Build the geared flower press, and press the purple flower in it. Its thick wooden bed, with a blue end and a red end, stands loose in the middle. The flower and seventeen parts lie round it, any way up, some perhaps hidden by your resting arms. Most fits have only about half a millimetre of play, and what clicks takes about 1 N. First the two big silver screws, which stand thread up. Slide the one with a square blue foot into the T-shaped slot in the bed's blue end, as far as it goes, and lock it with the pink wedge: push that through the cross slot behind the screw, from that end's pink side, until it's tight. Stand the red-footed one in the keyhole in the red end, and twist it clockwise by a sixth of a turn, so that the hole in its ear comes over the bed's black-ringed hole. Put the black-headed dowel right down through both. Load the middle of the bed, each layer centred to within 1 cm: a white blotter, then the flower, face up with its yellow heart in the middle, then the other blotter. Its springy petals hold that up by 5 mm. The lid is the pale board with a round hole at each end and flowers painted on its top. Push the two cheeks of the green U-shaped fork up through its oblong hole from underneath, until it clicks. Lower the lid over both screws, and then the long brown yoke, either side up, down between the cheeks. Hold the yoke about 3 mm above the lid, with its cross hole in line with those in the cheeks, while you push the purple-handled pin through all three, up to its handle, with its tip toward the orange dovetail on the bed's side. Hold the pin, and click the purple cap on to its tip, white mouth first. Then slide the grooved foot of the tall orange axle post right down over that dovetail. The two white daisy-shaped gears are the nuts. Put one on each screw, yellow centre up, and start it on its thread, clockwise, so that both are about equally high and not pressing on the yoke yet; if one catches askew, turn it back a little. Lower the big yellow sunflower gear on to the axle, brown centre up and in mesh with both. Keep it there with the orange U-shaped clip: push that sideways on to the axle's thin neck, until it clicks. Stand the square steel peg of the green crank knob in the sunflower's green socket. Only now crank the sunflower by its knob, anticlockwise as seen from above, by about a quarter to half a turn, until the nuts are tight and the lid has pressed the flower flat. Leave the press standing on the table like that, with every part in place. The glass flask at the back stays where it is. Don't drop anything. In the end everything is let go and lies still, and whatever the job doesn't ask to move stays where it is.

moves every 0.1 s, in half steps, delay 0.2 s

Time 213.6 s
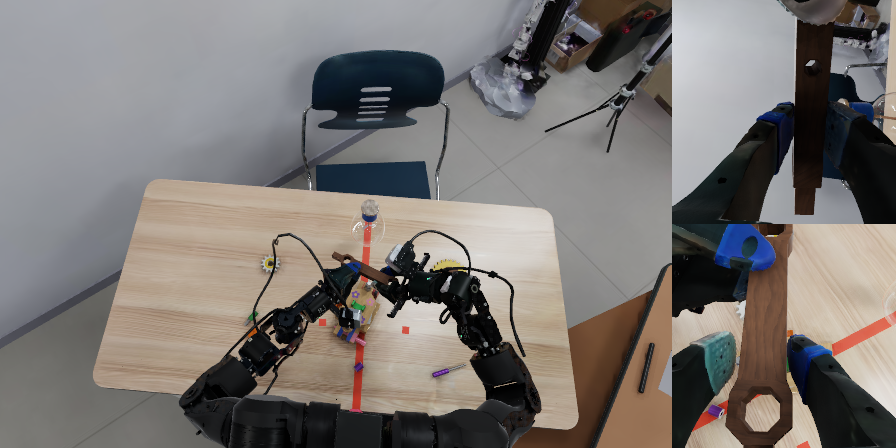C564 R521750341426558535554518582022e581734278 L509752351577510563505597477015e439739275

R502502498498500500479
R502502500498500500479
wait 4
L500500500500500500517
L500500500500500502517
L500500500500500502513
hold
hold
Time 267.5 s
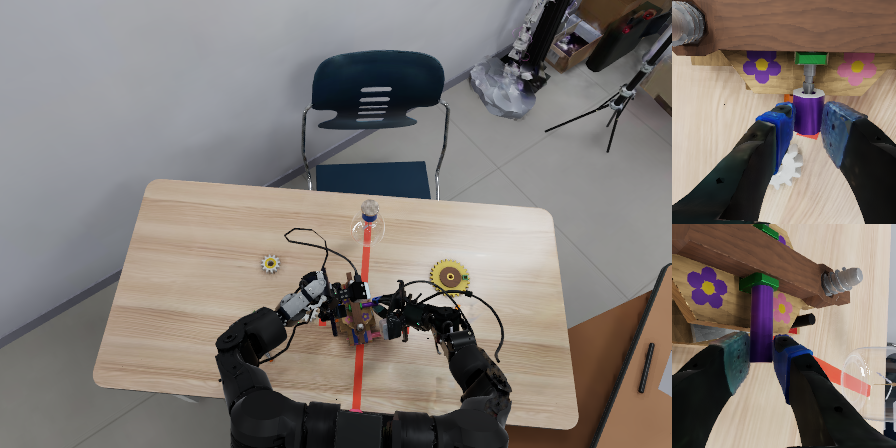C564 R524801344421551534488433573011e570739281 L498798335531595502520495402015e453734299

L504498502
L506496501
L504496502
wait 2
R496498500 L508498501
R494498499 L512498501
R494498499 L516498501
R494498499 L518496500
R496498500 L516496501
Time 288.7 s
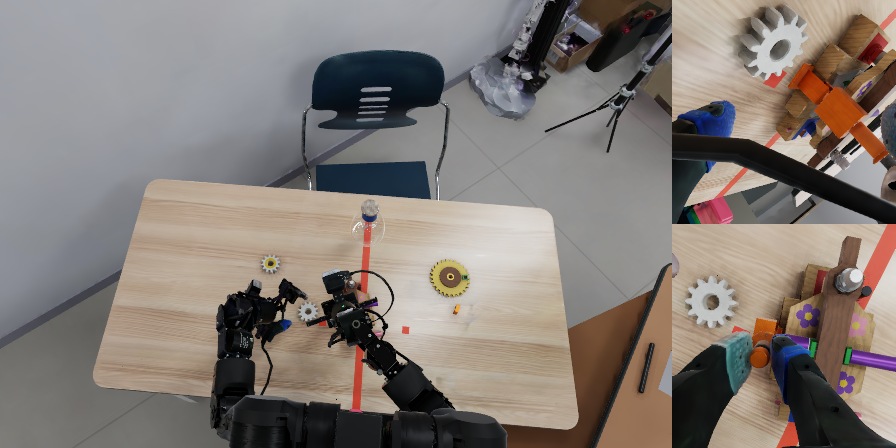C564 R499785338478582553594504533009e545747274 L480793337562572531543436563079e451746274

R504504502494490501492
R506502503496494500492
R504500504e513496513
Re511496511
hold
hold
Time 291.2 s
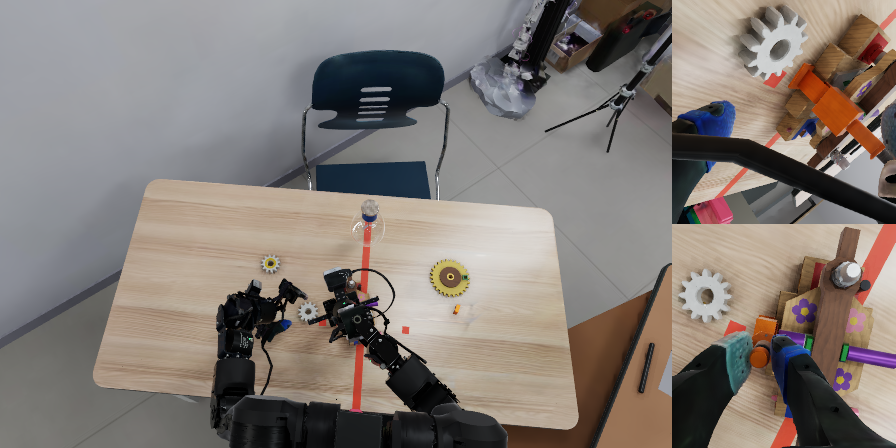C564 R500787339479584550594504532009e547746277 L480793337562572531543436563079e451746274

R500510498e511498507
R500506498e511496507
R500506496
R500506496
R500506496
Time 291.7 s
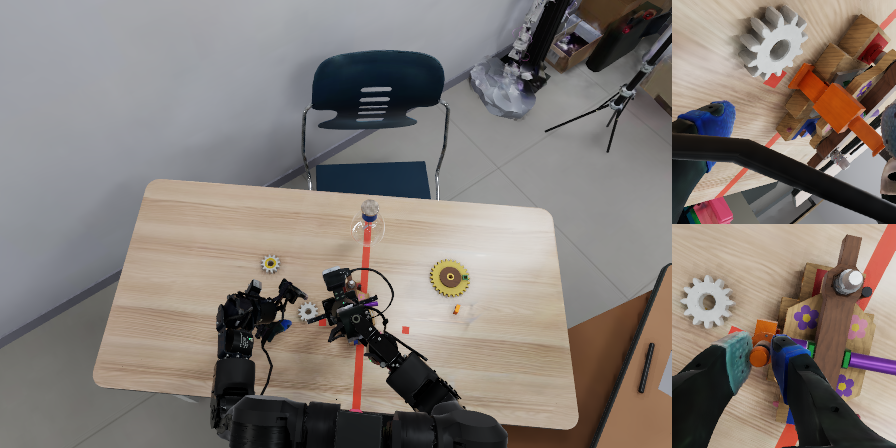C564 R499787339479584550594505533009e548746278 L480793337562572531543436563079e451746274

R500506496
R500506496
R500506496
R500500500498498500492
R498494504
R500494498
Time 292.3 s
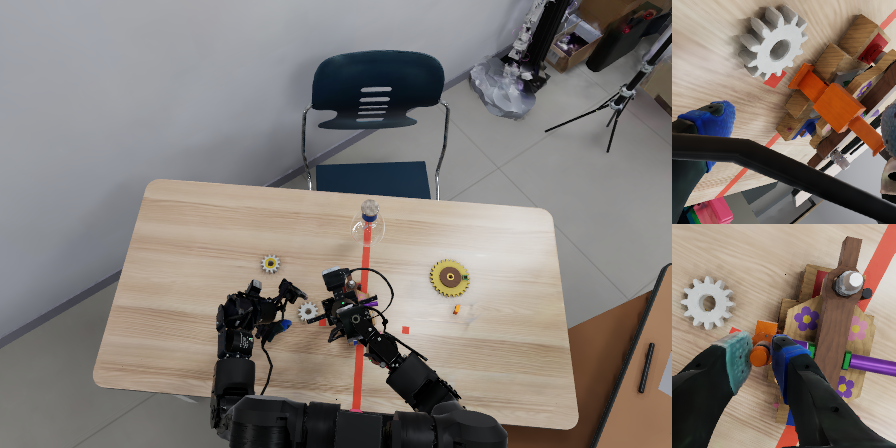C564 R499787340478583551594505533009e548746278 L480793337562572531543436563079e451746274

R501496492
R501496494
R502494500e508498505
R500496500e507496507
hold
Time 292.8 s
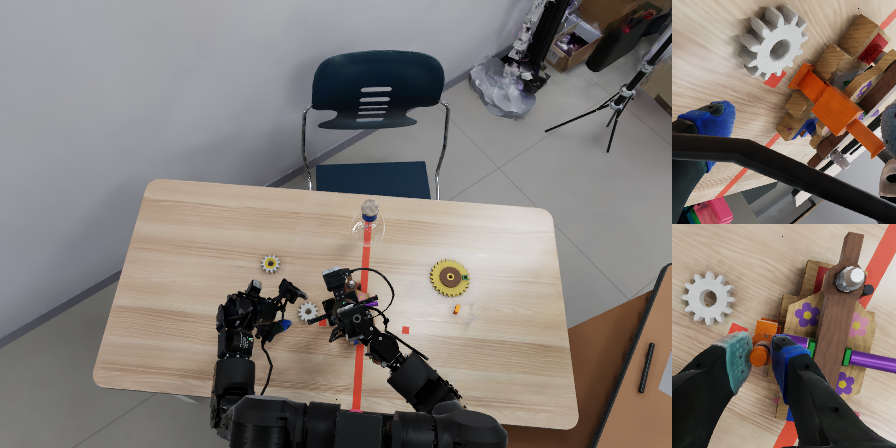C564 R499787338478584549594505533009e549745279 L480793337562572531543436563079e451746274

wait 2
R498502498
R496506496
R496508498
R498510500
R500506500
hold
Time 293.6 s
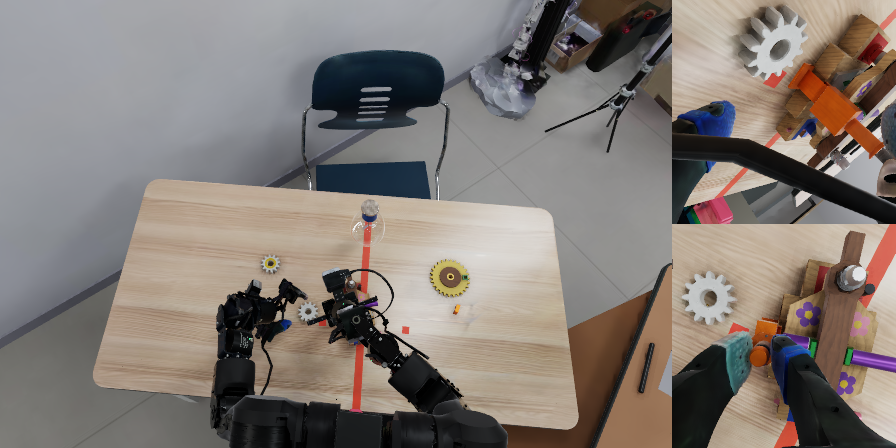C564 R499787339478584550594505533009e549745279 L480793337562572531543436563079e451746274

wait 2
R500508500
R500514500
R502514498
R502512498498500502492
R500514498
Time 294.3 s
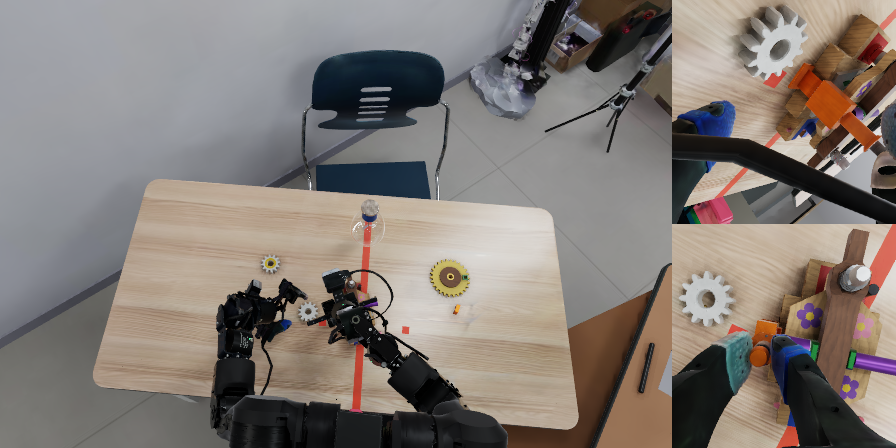C564 R499789339478584550594505533009e549745279 L480793337562572531543436563079e451746274

R498512496
R498514496
R500516496e507498505
R500512496e507496507
R496510496
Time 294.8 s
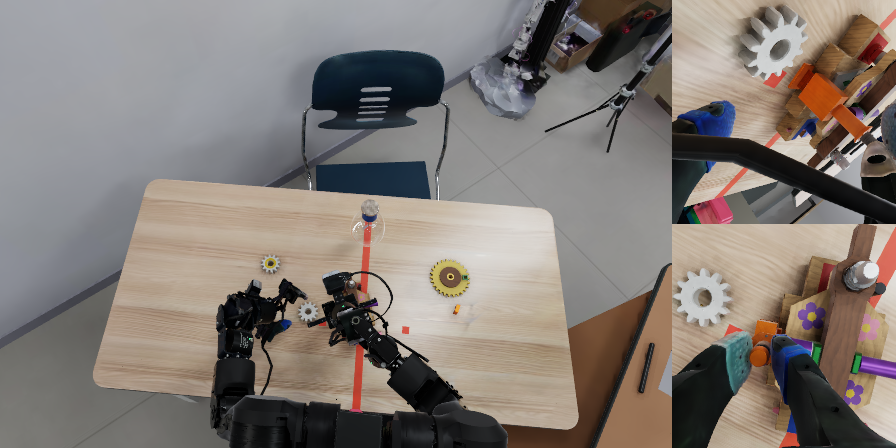C564 R499792339478583550594506533009e549746278 L480793337562572531543436563079e451746274

R498512496
R500512498
R500512500
R500508498
R500504498
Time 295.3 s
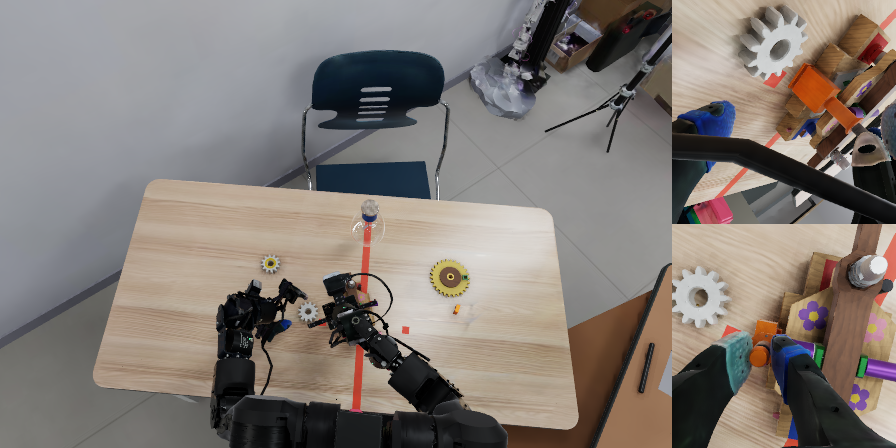C564 R499794339477584550594506534009e549745279 L480793337562572531543436563079e451746274

R502504498
R502506496
R502504498
R500504496
R502504496
R502504498
R500504498500500500525
R500504498500500500525
R500502498500500500518
R498494504
R498494504
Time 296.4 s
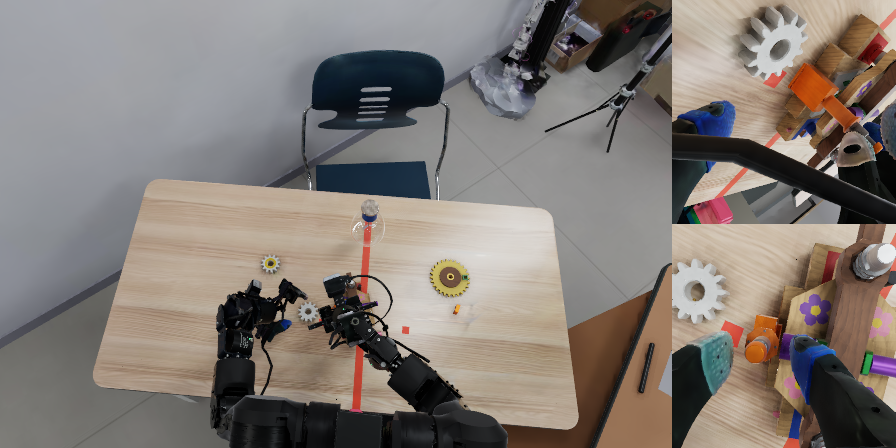C564 R499796338478584549594506533033e549746278 L480793337562572531543436563079e451746274

R498496502
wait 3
R504480498 L500502500503514508500
R509462493500502498500 L498504498505526514500
R529456489502504500500 L498506502510546521500
R543458488 L496510504514560527500
R571468488504506500517 L503506510517564529500
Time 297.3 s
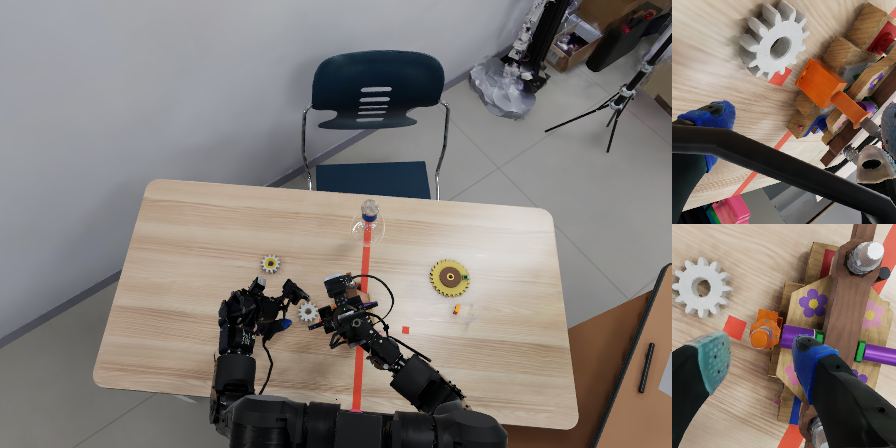C564 R501790337477584550594506533033e553746277 L481795335561576523559437550079e451745278

R587476486504508502517 L507504509517566529500
R605484487504508502509e565500442 L507504509517566529500
R611488488506508501500e562496434 L505506512517566531500
R617492486506510501500 L507506509517566529500
R617490486508510501500 L509504509517566529500
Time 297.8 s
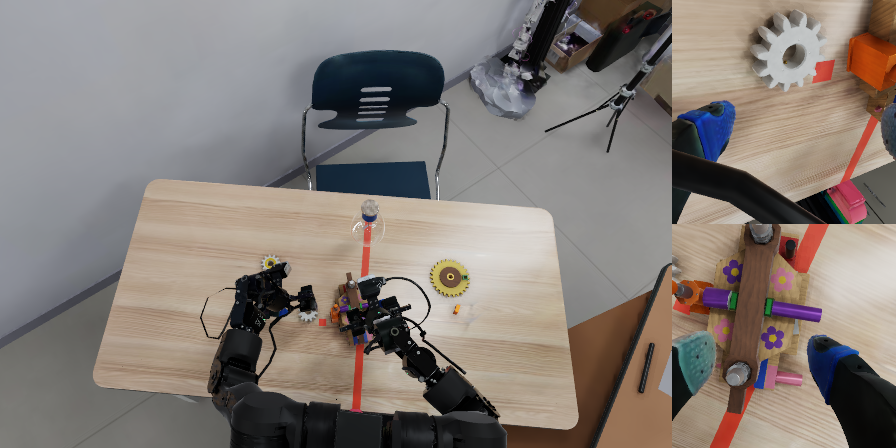C564 R523784334480581555596505528049e569744268 L480799334546589502589454495079e451741288

R617488488508510499500 L509504509519566528500
R615492486506510499500 L511504511519568528500e506482528
R617492488506510499500 L513504511519568528500e506484526
R619492485506510499500 L507502513519568528500
R619492487506510499500e534460451 L507502509514550521500
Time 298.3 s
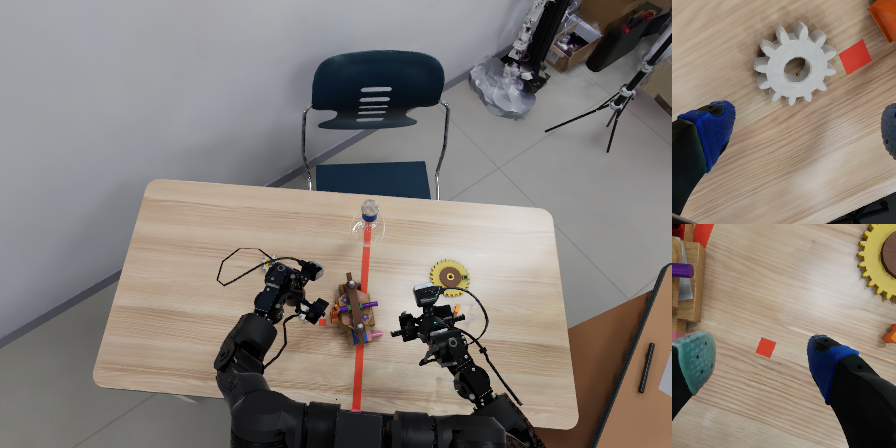C564 R552781331483577561598505521049e584737254 L479802335520598495576481438079e454738294

R619494485504510498500e524462456 L508502505509536515500
R595498486502508500500 L504500504505518508500
R571498490502506500500 L504498502502506502500
R536502493
R516502497
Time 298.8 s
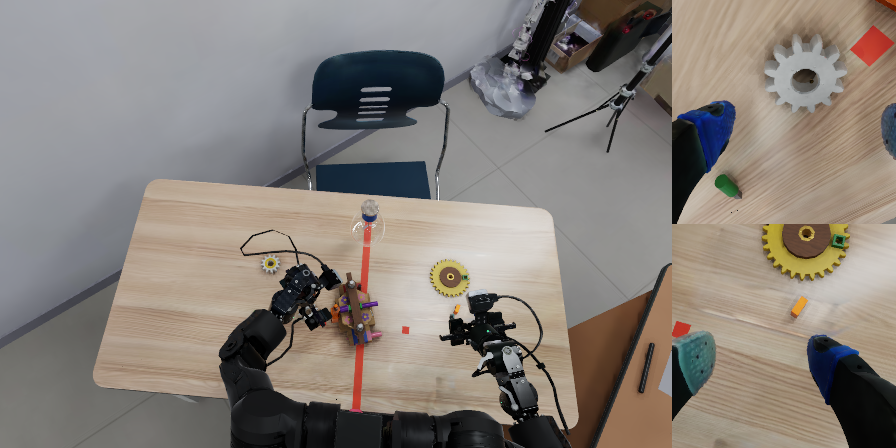C564 R576779329486573566599505516049e591728245 L479802336508600498558494419079e455737297

hold
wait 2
L500514498
L500526498
L495530494
L499524494
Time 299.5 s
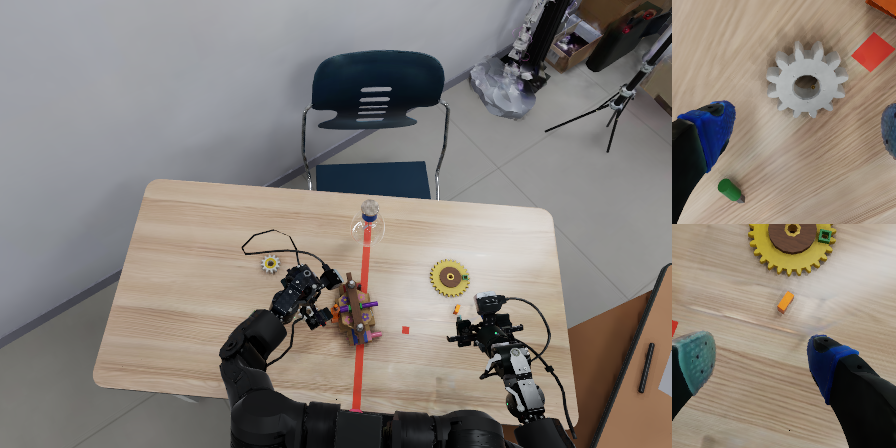C564 R578779329487574566599505515049e592727244 L479804337508600500557495418079e456737297

L499520494
L501514494
L500514496
L502516498
L500516500
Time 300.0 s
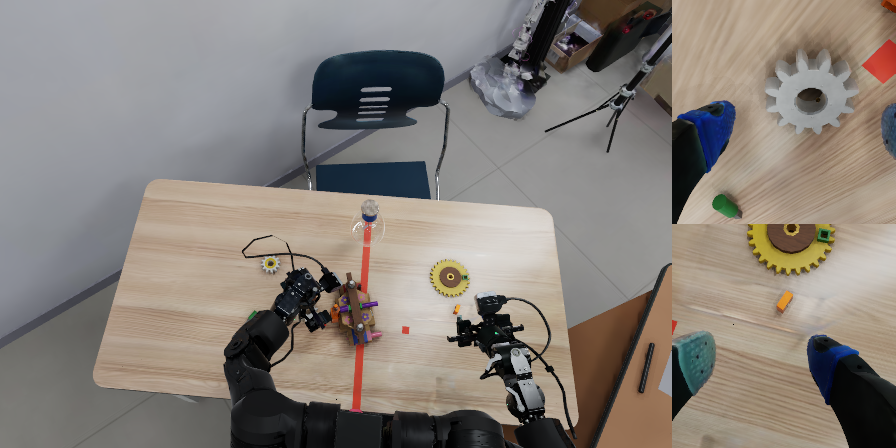C564 R578779329487574566599505515049e592727244 L479808337508600500557495418079e457737297

L502514500
L502508500500498500460
L502502500500498500460
L502500500500500500460
L500500500500500500460
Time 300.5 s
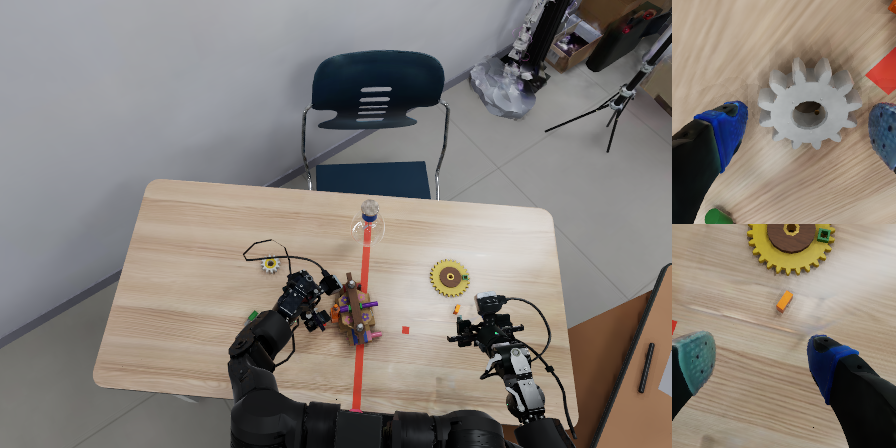C564 R578779329487574566599505515049e592727244 L479811336508600499558495418052e459738297

L500500500500500500460
L500500500500500500460
hold
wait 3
R497486510513498493524 L495476494504504496490
R496472522527498486524 L491450491507508489490
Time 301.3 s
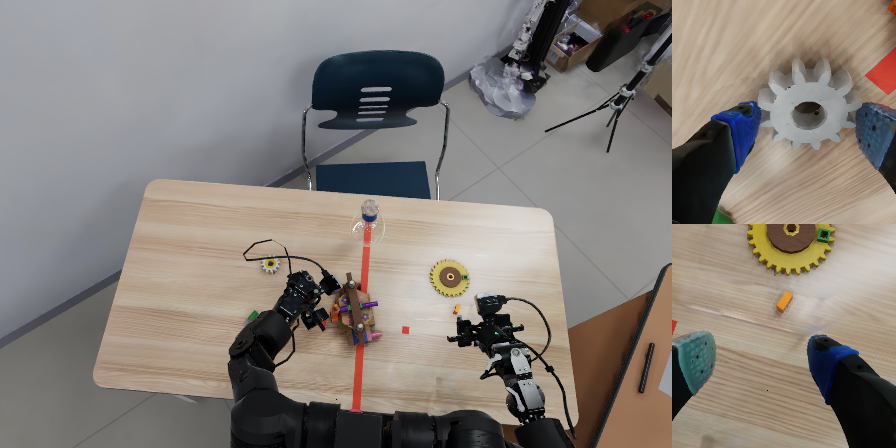C564 R578779329487574566599505515049e592727244 L479811336508600499558495418052e456737296

R487448537546492476513 L487432489518518476490
R480430546559486469500 L483426485525526468490
R471422541563482466500 L486424477531532459490
R469422535561482466500 L490422475536536457490
R462418527561480468500 L497424470536538457490e411432448
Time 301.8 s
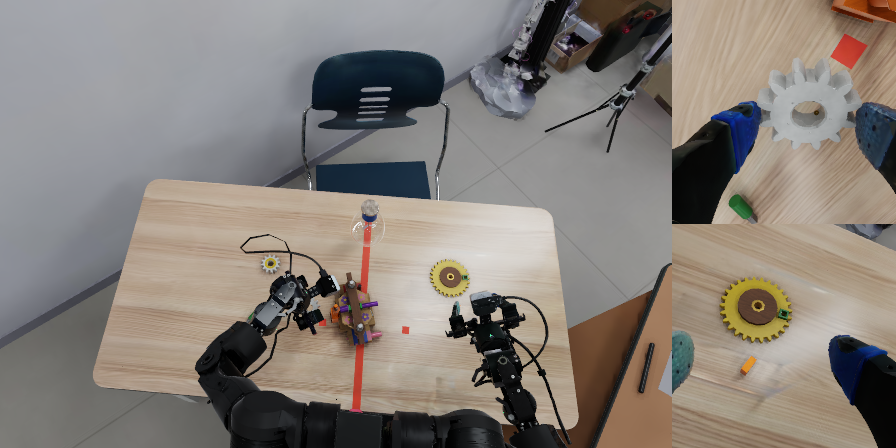C564 R578765339495541591595473517073e590728242 L481795335535593513539499408052e441733288

R460412524563476466500 L505424465534538457490e428428460
R455416514563474464500 L509422467536540457490
R455418508561474464500e485520511 L518420474538538454490
R448424499557470465500e487518515 L529426469536538455490
R447426493557470465500 L537424469536538455490
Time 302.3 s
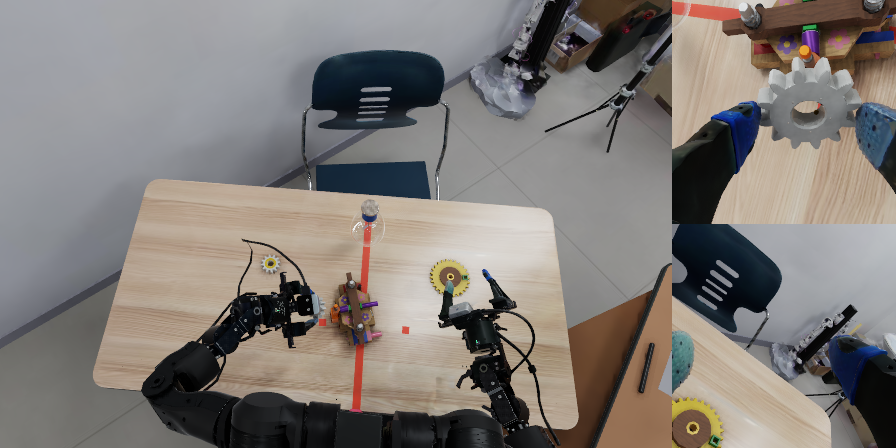C564 R567744344477490597576436511073e588731243 L486777331577560521508524403052e426722278

R445434487557468461500 L549422468536540455490e499492510
R440442481555466459500 L558420471538540452490e510506521
R442450475552466457500 L568418470538542452490
R441456471552464455500 L576414473538542448490
R445468467548462452500 L584416471538540448490
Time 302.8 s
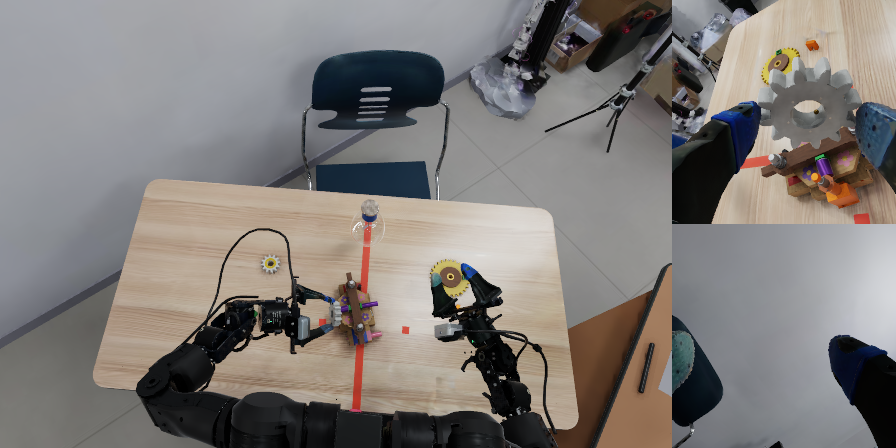C564 R552727341441461571547412491073e588733249 L501758324599517501491556418052e427722279

R447474465546462450500 L590418470536538451490
R451484464544462448500e502500540 L574436475527530463490
R453490464544462448500e498500540 L557452483520522474490
R463498465540464448500 L529476491511512485490
R467502465539464444500 L512490499503504494490
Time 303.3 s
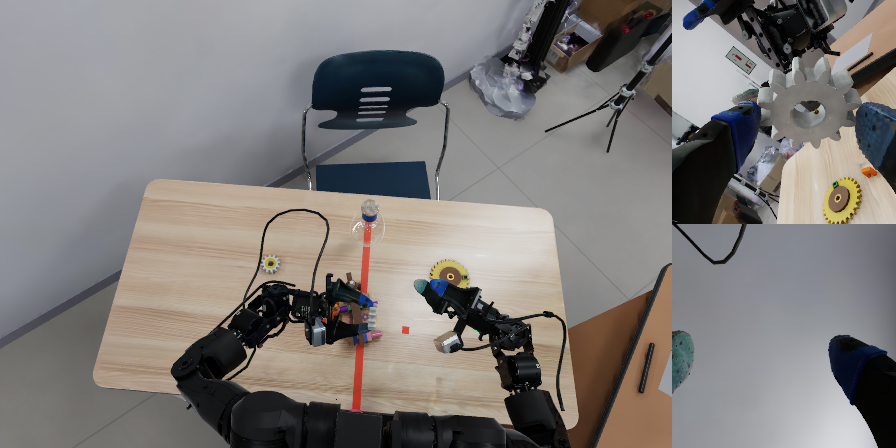C564 R538722331407477529512407466073e590731259 L520741319595486473494578438052e436730287

R473514466535464441500
R479516470533464439500
R490520473529466437500
R498520476528468435500
R496524482523472444500e513458537
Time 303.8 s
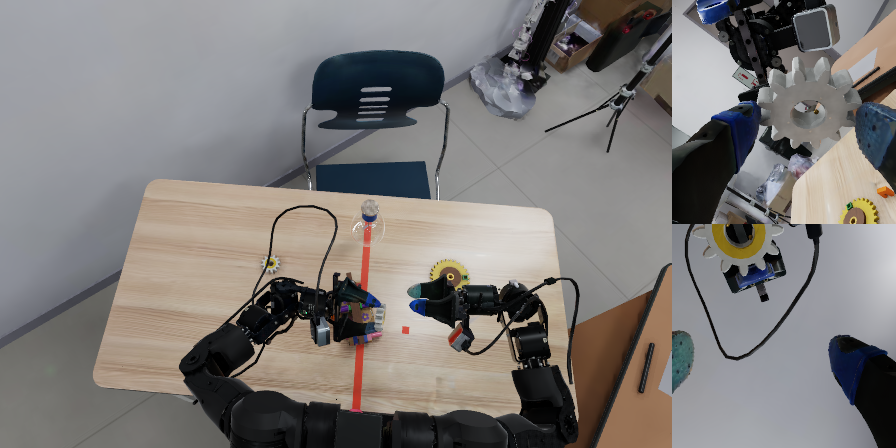C564 R533725324403525499481423439073e592726269 L522740319594484470495579440052e438731289

R489524485520476452500e511460531
R487522489513486469500
R483514493507492483500
R490510497503496492500
R494500497e504490504
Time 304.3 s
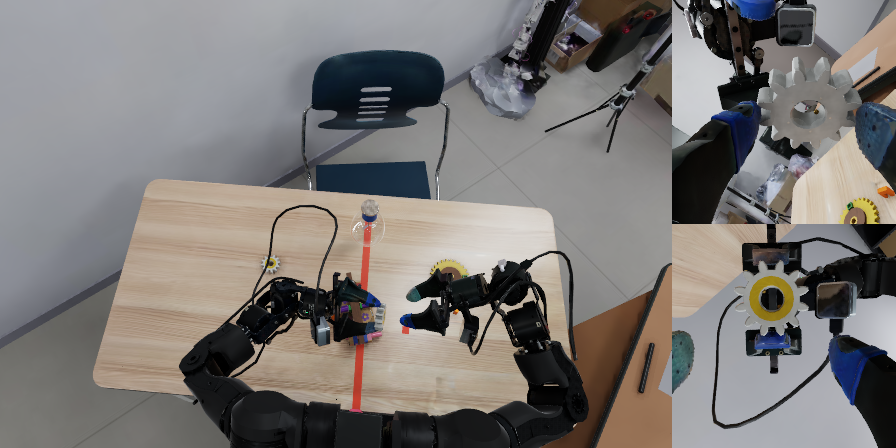C564 R531731321419558490467441426073e594719275 L522740319594484471495580440052e438731289

Re506488501
hold
hold
hold
hold
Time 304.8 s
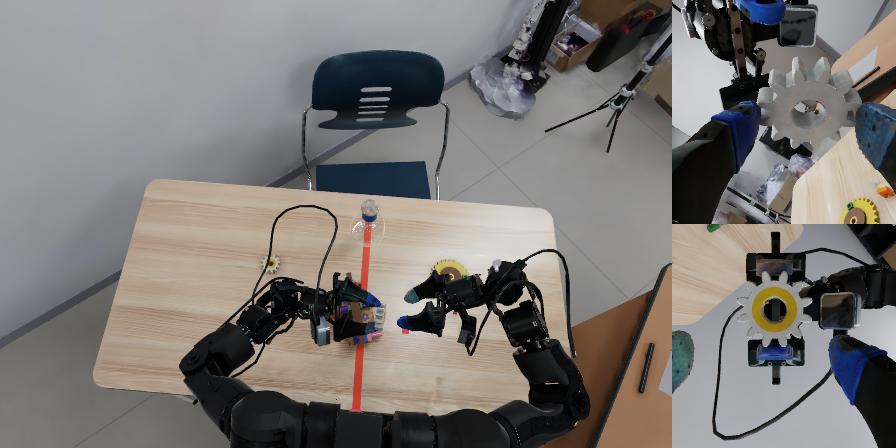C564 R530731320420559489467442425073e594718276 L522740319594484471495580440052e438731289

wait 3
R492504499500500502500
R486508495500498504500
R477514494498498504500
R473516494e502492504
R477514494498498502500e506486503
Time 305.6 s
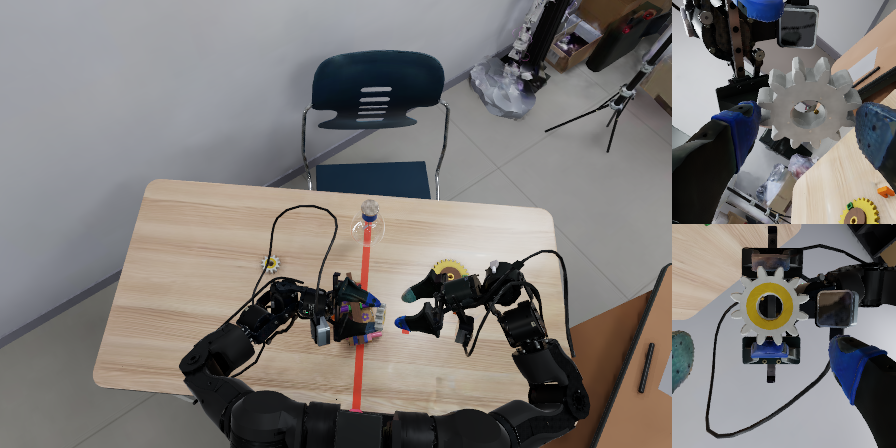C564 R528731320419558490469443424073e594718276 L522740319594484470495580440052e438731289

R488510497
R488508499
R488508499
R490508497
R490510499
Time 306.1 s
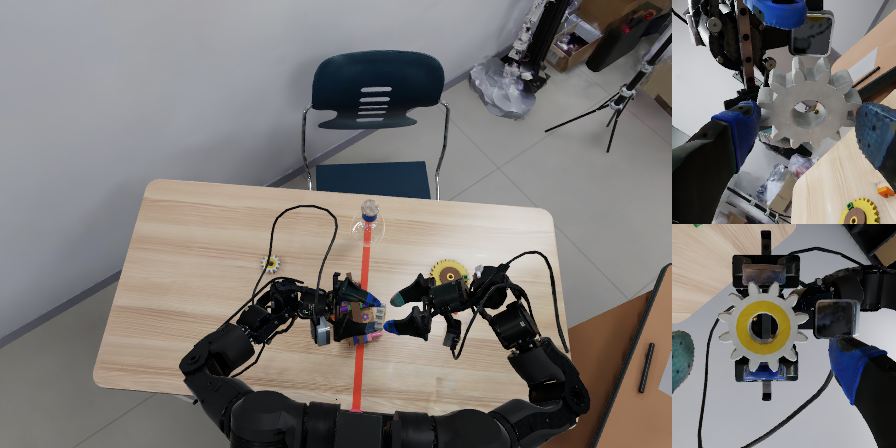C564 R523734319418556489471442424073e594717277 L522740319594484470495580440052e438731289

R488510499e502494504
R488510497e502492504
R496506498500500500460
R502504500500502500460
R502502502500502498460
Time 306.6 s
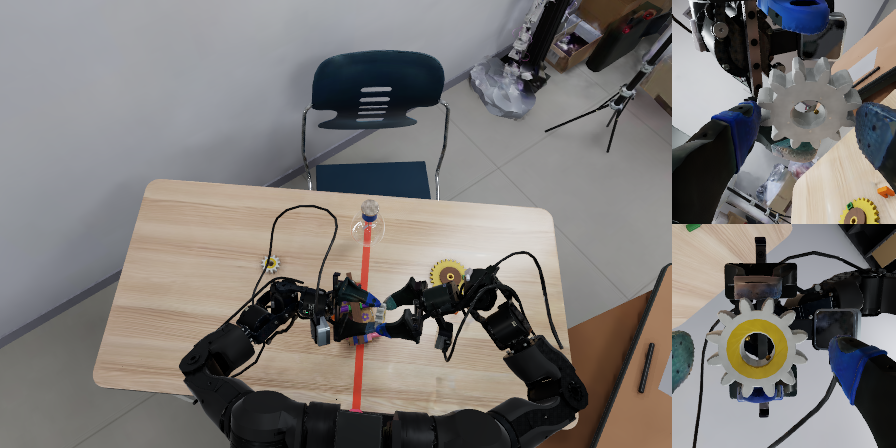C564 R520736319418556487471441425059e594717278 L522740319594484470495580440052e438731289

R500500502500500498460
R500502500500500500460
R502502502500502500460
hold
hold
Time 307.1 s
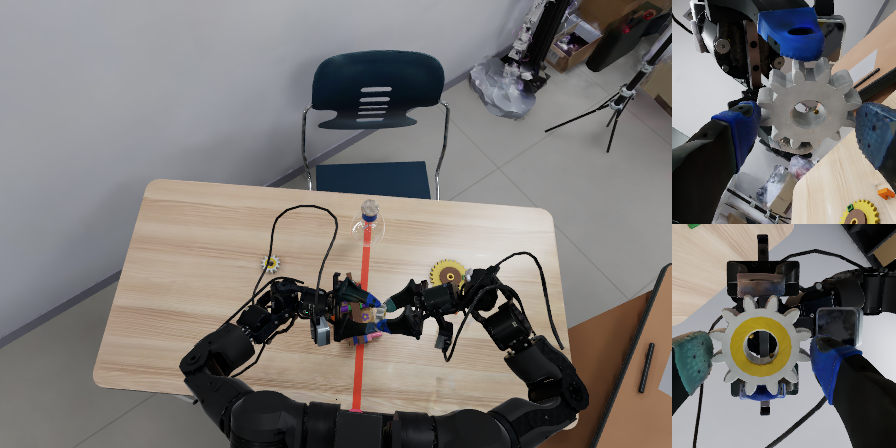C564 R520736319418556488471441425052e594717278 L522740319594483470495580440052e438731289

hold
hold
L500500500500500500518
L500500500500500500518
L500500500500500500515
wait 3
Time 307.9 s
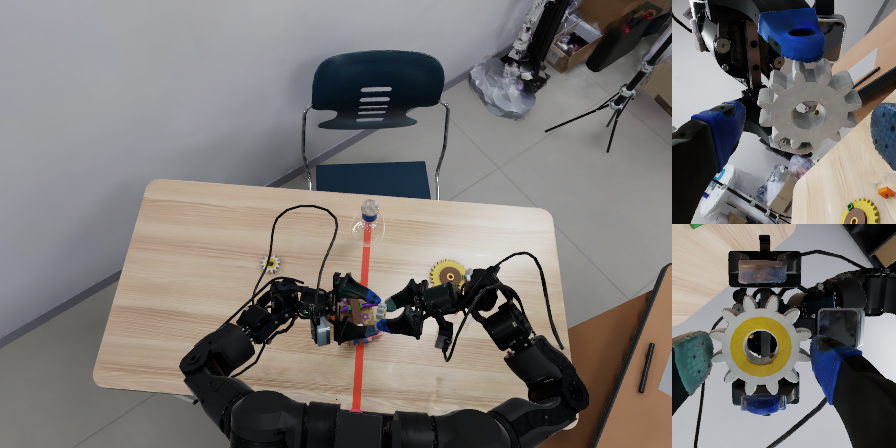C564 R520736319418556488471442424052e594717278 L522740319594484470495580440068e438731289

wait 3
L482502504
L467504509
L467506511
L473504510
L477502508
L479502508
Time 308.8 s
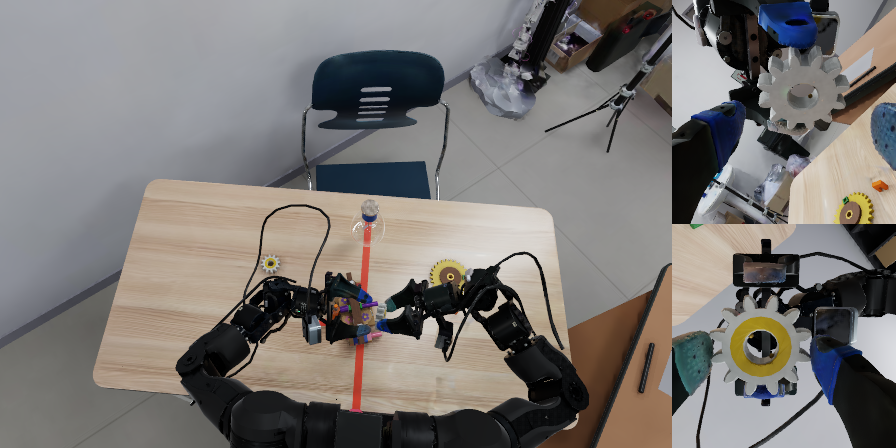C564 R520736319418556488471442424052e594717278 L517741320594483470494579439068e437730289

L483502508
L485500507
L485500507
L483500508
L484500505
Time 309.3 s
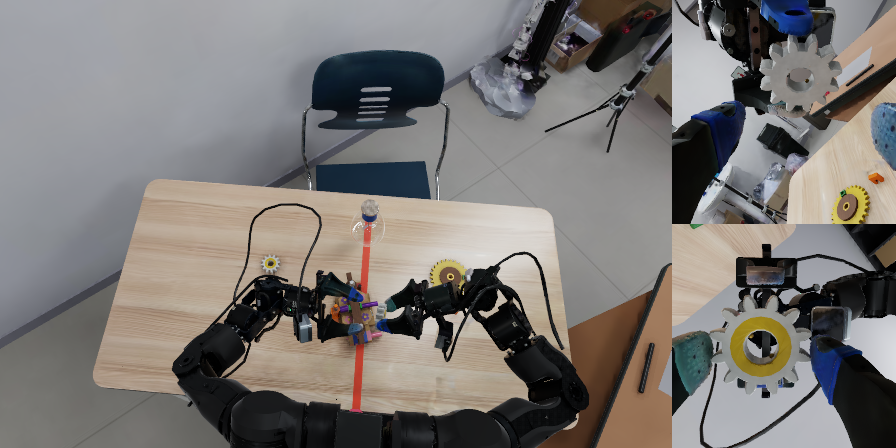C564 R520736319418556488471442424052e594717278 L513742321594483470494579439068e436729288

L492500505
L496498502
hold
hold
hold
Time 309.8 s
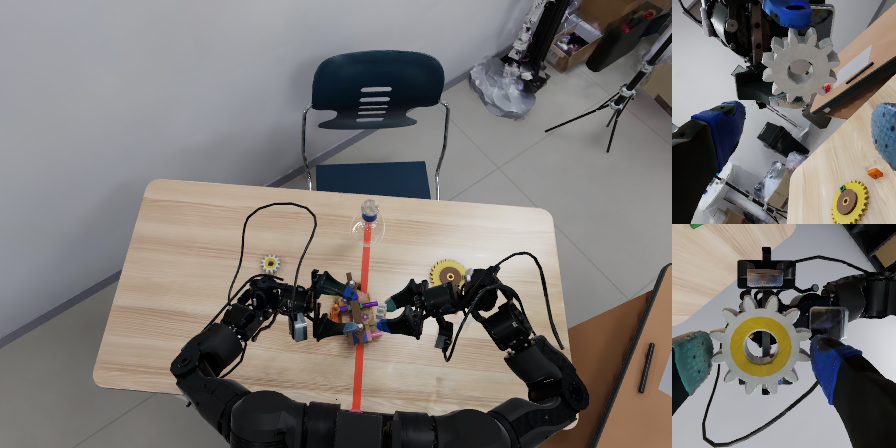C564 R520736319418556488471442424052e594718277 L511742321594484470494579439068e435729287

R500494502497504514490 L489498517500486498511
R498488504496506528490 L479500530498472496511
R499484508492512549490 L461504554492450495507
R495476514488518565490 L448506571485436493500
R499480516480522568490 L439510578479430494500
R504478520478522568490e452586456 L439512578473428492500
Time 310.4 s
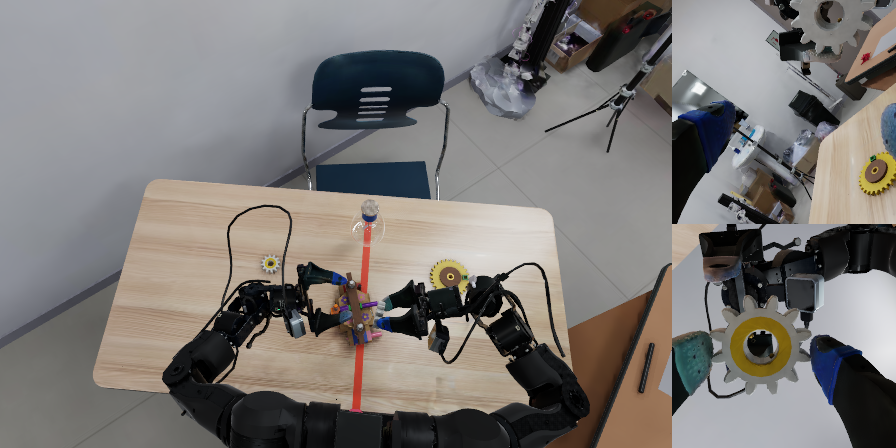C564 R519731320403525493488431429052e592723272 L504741333598478503519577439080e431728282

R508478525476524568490e423608451 L438518570467430491500
R515480529472528571490 L437522562463434489500
R521490530468528565490 L436530554457438488500
R523492532468528565490 L436534550452442484500
R527500536463530561490 L439540540446446483500
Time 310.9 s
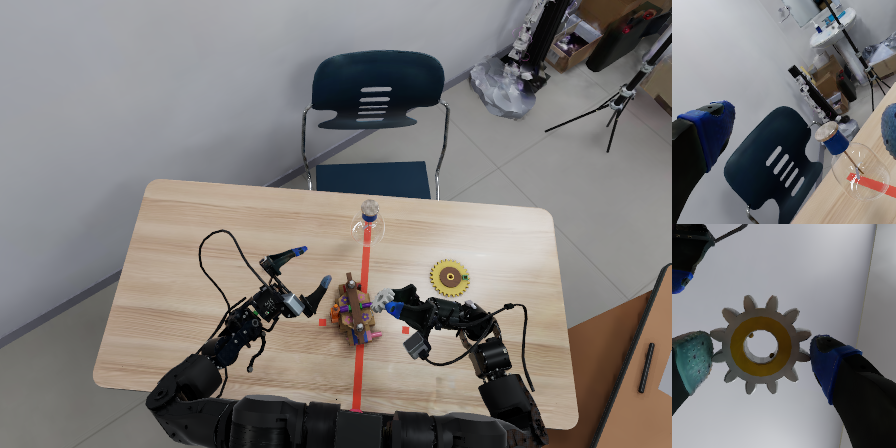C564 R521725326408465515521419445052e579739262 L487745351572482567564556446080e427727273

R529506538461530560490 L443544531444450481500
R531516537459530558490e414532453 L454546520442456477500
R529524536455528556490e401528452 L461548515440460475500
R531536535453530554490 L472548504439466473500
R529542532452530552490 L480548498437470471500
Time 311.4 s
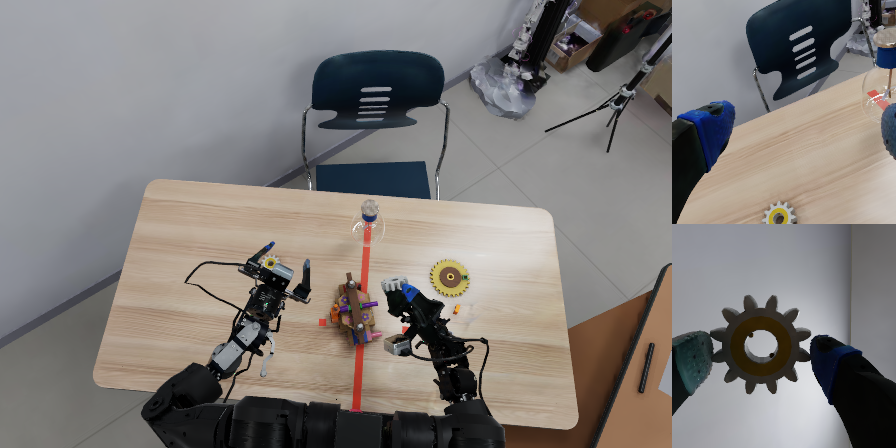C564 R529727336446436555554424464052e563748252 L473757357534517592592517463080e427727270

R525550528450528551490 L493546491437478469500
R520556522448526551490 L503544484437482467500
R516564517446524547490 L514538477435486466500
R511568513446524545490 L520534474434490462500
R501572506444522543490 L534522471438498459500
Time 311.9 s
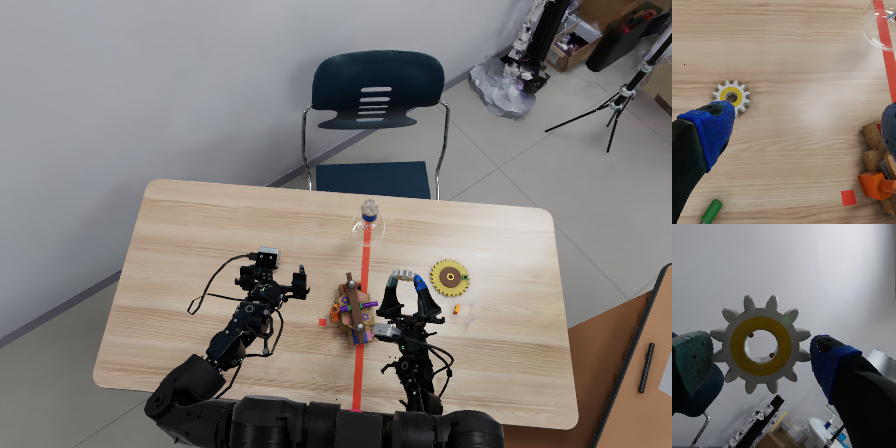C564 R537742343491458590577440479052e547748243 L473769350527563573596475486080e429728274

R494576501444522543490e477492486 L541516468438504457500
R485578493441520541490e495498494 L555506463442510455500e537528531
R479578488441516537490 L559500461444512455500e545536532
R470572483441514537490 L557496467456510462500
R462570479441514539490e505510530 L546494478469508471500
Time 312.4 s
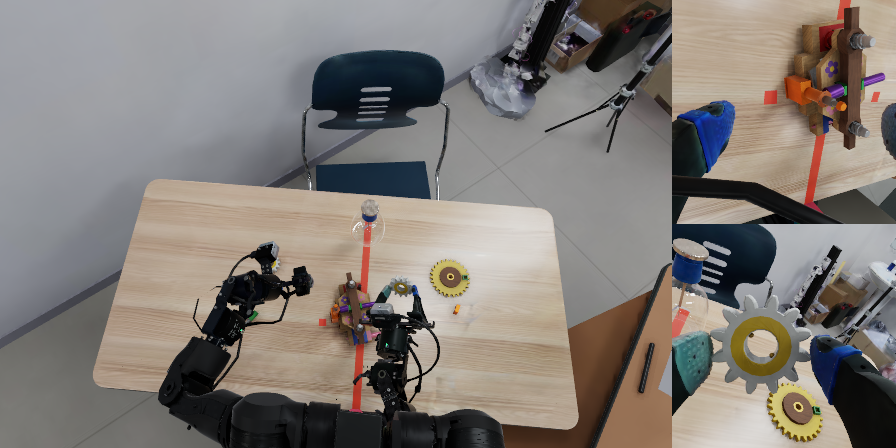C564 R536764341518514597593464488052e539747241 L482770339556578528579440508080e433731281

R454564474441512537490e510512543 L525494492487506485500
R451564468439510534490 L510498499495502494500e524520504
R440558461439508534490 L504500500e526522498
R432552460439508536490 L508500501
R443538469452504526490e507506558 L508502495
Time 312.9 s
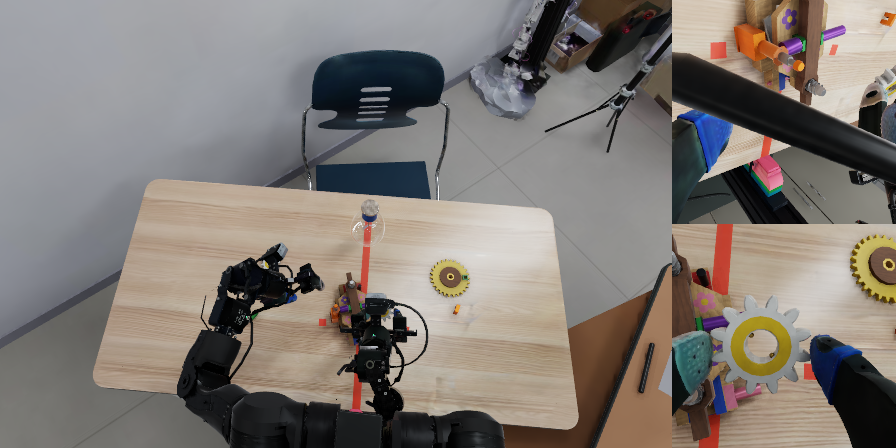C564 R523783331513572569599492489052e539749248 L487768338566573516572432514080e439735284

R460524481467502517490 L504500498
R479512492487500507490
R496504498 Le512510499
Le510510499
hold
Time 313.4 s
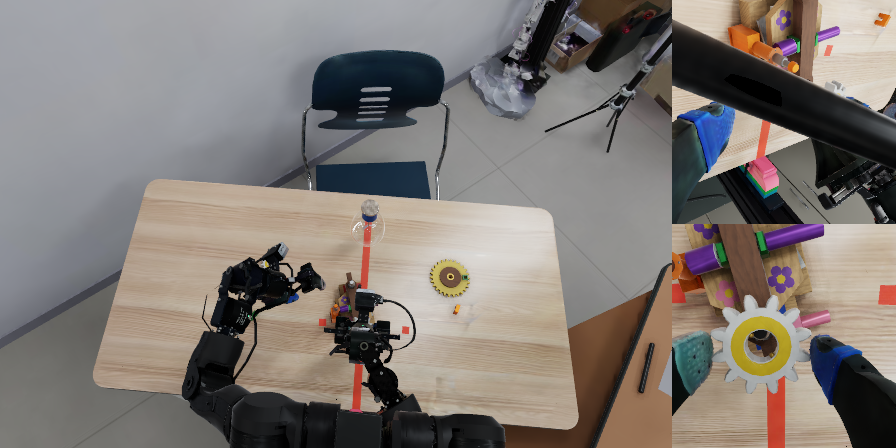C564 R514788325502588547599504488052e539750257 L487768337566573515572432515080e440736284

hold
hold
hold
hold
hold
R500508502
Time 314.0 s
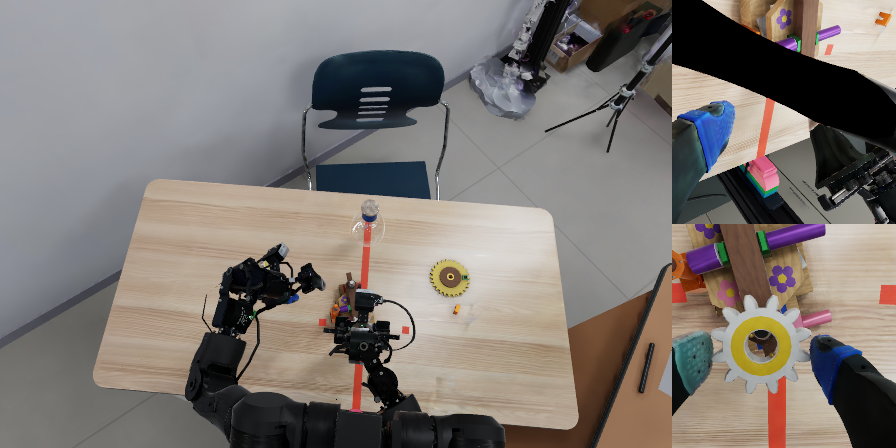C564 R514788325502588547599504488052e539750257 L488768337567573515571431515080e441737284

R499512506504500498490
R498514504504500496490
R496508502
R498508500
R500512502
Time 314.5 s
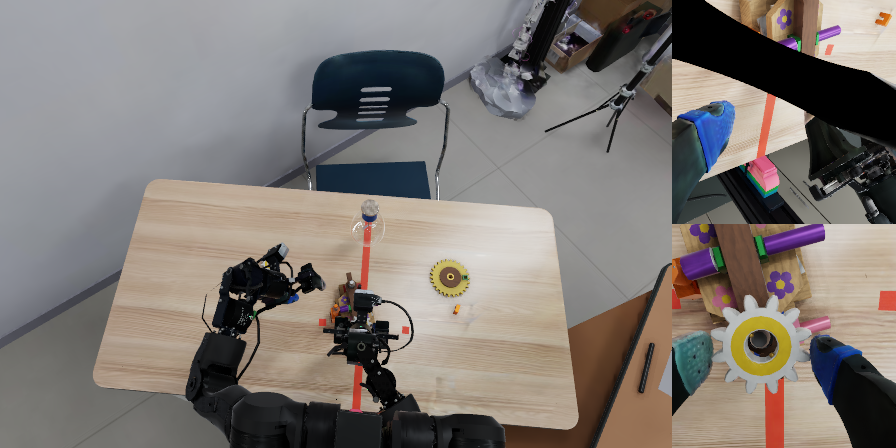C564 R514791326505587549599501488052e539749257 L488768337567573515571431515080e441737284

R500514500
R502508500
hold
hold
hold
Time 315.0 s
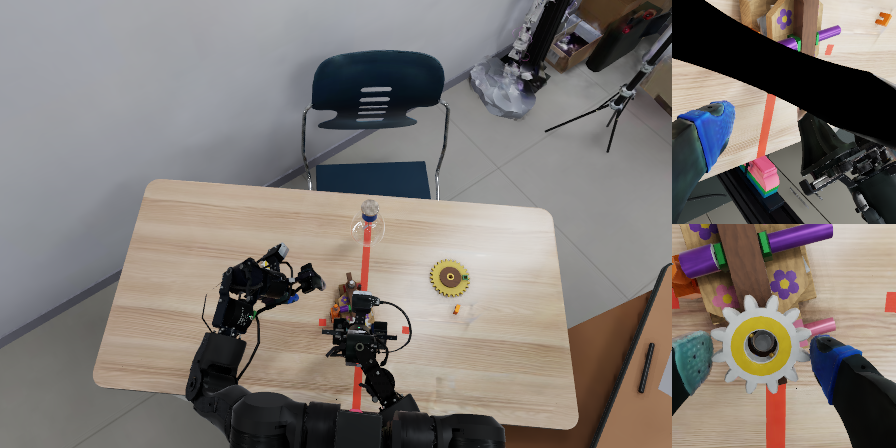C564 R514793326504587549599502489052e539749257 L488768337567573515571431515080e441737284

R502502500
R504502500
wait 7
R500504500
R502508500
R500508500
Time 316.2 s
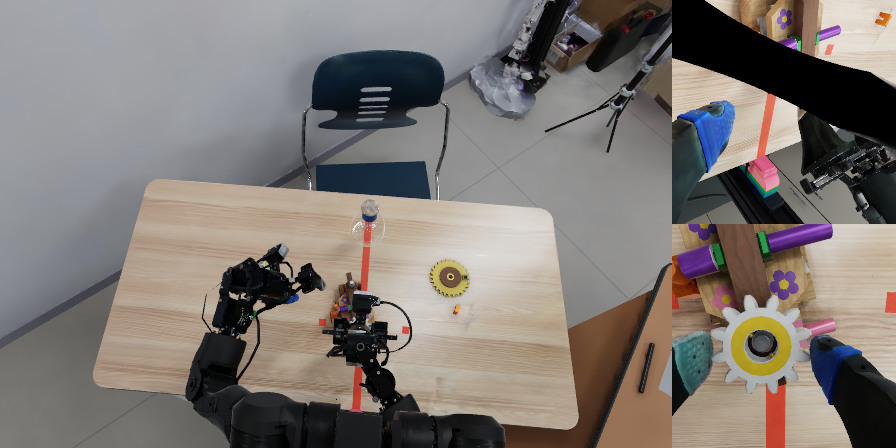C564 R514793327504587550599502489052e539750257 L488768337567573515571431515080e441737284

R500510500
R498510498
R498510498
R498504500e508502505
Re508502505
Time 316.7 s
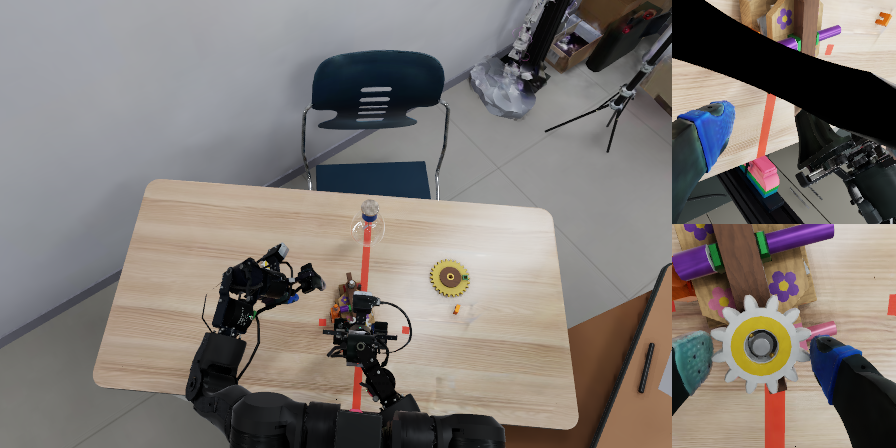C564 R514795327504586550599502489052e540750257 L488768337567573515571431515080e441737284

hold
hold
hold
R498504500
R498506500
R498506498
